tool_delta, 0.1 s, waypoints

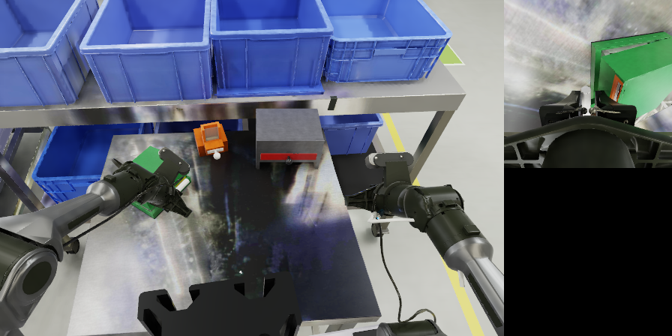R 260 579 423, -4 77 64, -100 0 -6, 0. L -203 668 489, 2 87 50, -80 -28 53, 20. Camera 739, 0 76 66, 100 0 0

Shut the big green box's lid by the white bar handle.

R500501500500500500500 L516486524502503500501
